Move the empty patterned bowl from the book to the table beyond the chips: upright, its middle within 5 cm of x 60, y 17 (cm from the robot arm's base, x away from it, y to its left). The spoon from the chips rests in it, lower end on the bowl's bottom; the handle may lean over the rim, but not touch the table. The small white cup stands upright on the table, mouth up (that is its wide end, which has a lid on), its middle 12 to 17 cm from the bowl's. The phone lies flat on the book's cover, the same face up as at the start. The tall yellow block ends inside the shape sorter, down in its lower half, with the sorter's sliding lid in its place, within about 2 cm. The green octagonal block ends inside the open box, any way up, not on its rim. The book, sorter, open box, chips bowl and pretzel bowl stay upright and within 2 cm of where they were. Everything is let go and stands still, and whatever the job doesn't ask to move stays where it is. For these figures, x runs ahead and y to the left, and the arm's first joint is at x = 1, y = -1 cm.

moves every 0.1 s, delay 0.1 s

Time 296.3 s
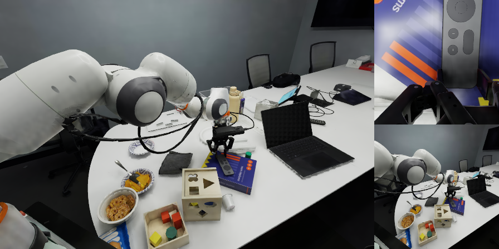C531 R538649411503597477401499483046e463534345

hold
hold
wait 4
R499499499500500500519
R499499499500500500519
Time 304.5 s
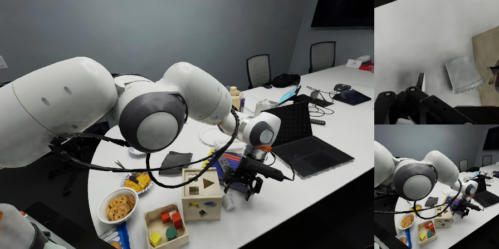C531 R541652353460584463408463514088e477536327

R497508496
R498507497
R499506497
R499506497
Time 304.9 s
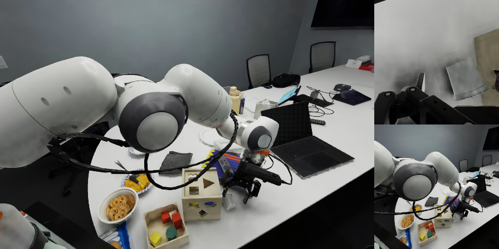C531 R539655352460584463408462514088e477536327

R500505497
R500504497
R500504497
R501503498
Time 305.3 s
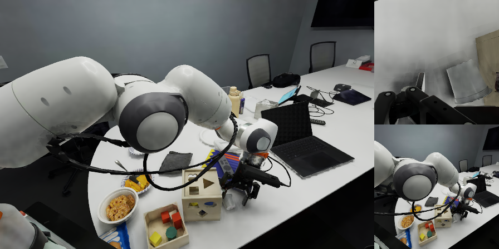C531 R539657351460584463408462514088e477536327

R502502498
R502501498
R502501498
R502501498
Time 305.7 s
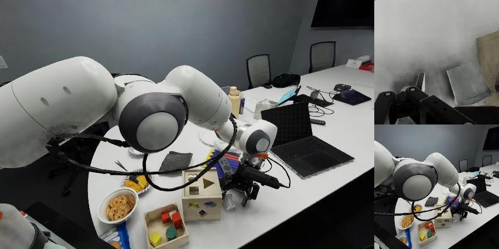C531 R538658351460584463408463514088e477536327

R502501498
R502500498500501499460
R502500499500501499460
R502500499500501499460
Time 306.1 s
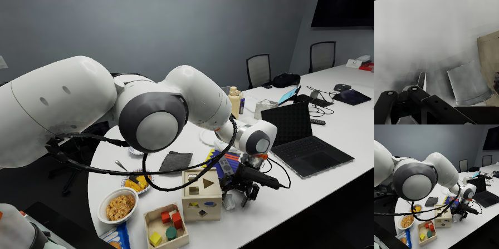C531 R538658351460584463408463514080e477536326

R502500500500500499460
R501500500499500499460
R501500500499500499460
R501500500499500499460
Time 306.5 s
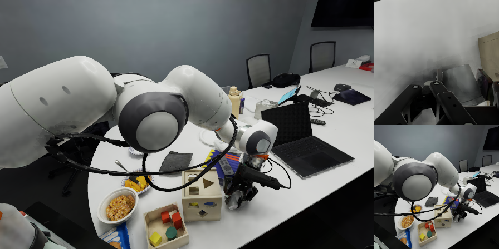C531 R539658351460584464408463515038e477536326

R500500500499500499463
R500500499499500500466
R500500499499499500466
R500500499500499500466
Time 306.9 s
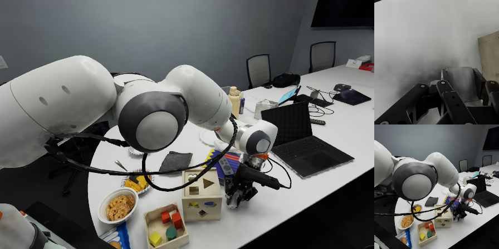C531 R539658351461584464408464515034e477535326

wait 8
R501484500
R501469500
R500454500
R498444500
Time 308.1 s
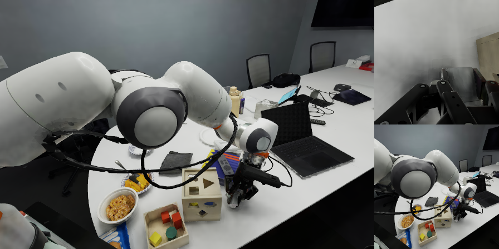C531 R540653351462585464408465514034e476531326

R495435499502500501490
R493430499506499501490
R489425502511498501490
R484421505516498502490
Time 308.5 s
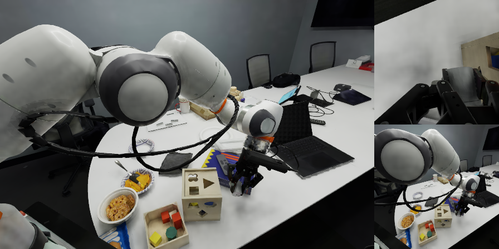C531 R542637351464587465407466512034e473519324

R474427520521497501490
R466434532524497501490
R460454539522497500490
R458471541519497500490
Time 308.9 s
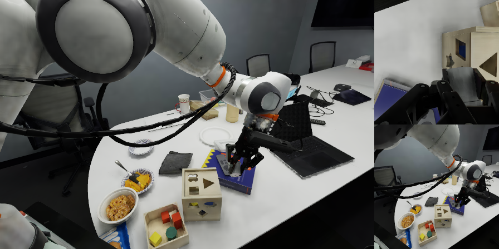C531 R538616357466592480406466502034e467501318

R459484541517498500490
R470492530513499501490
R473495530512499501490
R474495533512499501490
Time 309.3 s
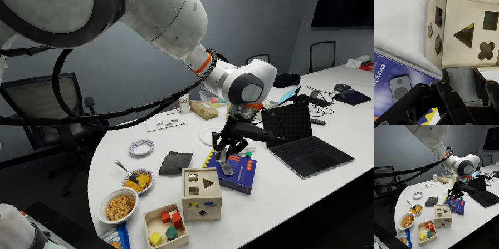C531 R526611368467594493406467494034e459490316

R472495540513499500490
R478494533511499500490
R477493534511499500490
R476493536512499500490
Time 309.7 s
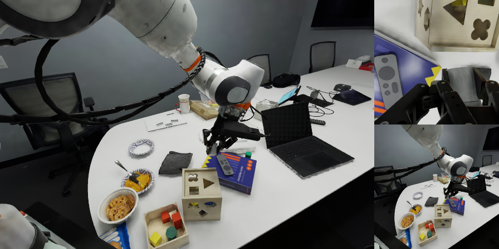C531 R519612378468595501406468490034e457488316

R473493541513499500490
R478493533511499500490
R477493534511499500490
R477493537511498500490
